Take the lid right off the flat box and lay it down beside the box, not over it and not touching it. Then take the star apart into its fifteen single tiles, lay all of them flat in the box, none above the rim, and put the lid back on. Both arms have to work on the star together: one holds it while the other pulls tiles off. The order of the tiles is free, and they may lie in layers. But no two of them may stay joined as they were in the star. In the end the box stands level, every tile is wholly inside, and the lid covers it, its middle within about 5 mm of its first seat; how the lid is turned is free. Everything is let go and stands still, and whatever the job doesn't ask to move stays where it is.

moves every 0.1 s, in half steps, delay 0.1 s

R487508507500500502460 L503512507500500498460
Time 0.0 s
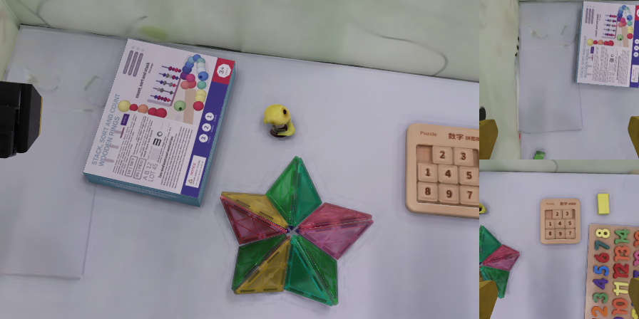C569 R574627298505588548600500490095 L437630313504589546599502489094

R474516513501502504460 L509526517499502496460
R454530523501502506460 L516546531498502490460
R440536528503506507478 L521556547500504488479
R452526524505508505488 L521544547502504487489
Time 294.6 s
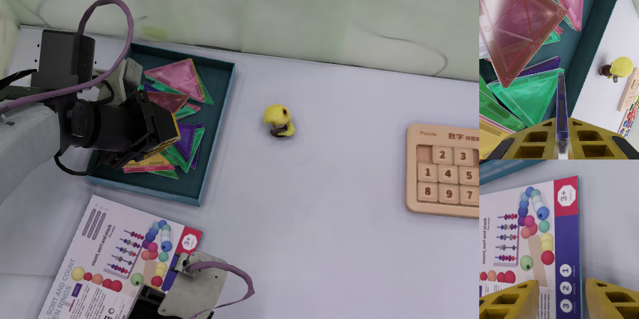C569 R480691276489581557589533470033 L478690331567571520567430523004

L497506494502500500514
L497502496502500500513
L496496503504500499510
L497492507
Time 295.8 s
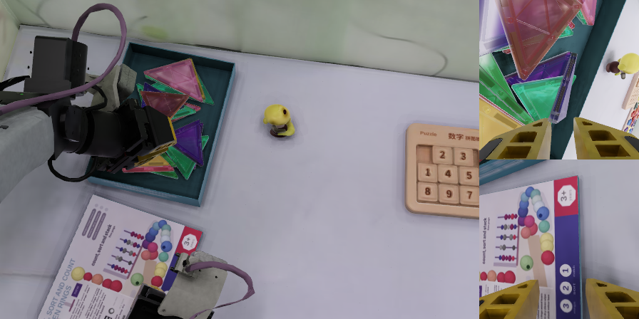C569 R480691276489581557589533470033 L475691329566572520568431523016

L473440485504506501518
L473446477509508504518
L463464454512514510510
L451478436515518515500
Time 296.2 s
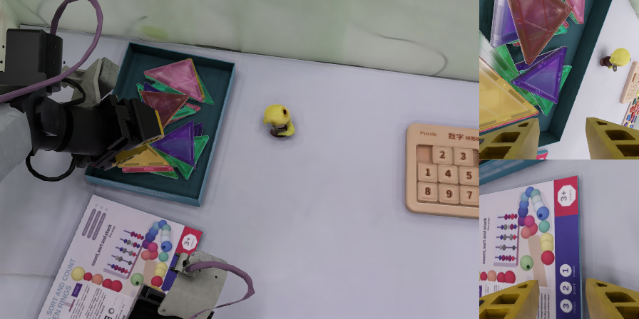C569 R480691276489582557589533470033 L471684327565573521570431519033

L458490443509514513500
L457502435509516517500
L454506432512518518500
L446508423514520522500
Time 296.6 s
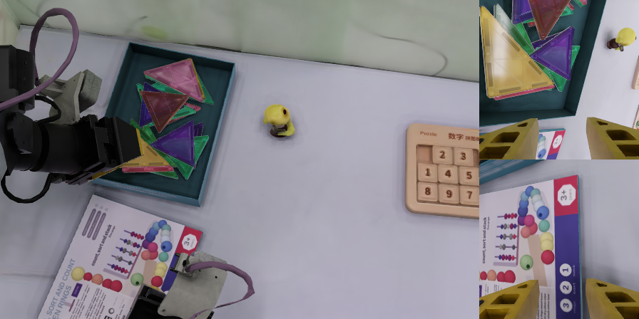C569 R480692276489582557589533470033 L464682320562575522575435509034

L442504422517520523500
L442504422519522525500
L444508419517524525500
L445512417517524525500
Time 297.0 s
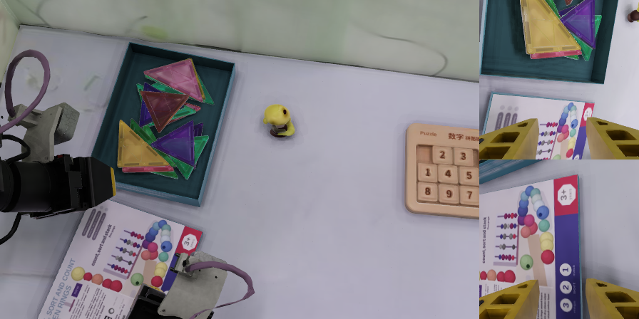C569 R480692276489582557589533470033 L454683307555579526583444495034

L449514418515526524500
L454514423512524522500
L471510445507520515500
L478512451507518513500
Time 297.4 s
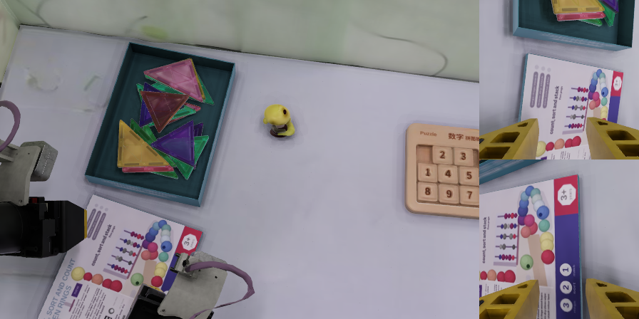C569 R480692276489582557589533470033 L446685297548583529588455483034

L483516456504516511500
L481516457504512509500
L484512462503512507500
L488510470503510506500
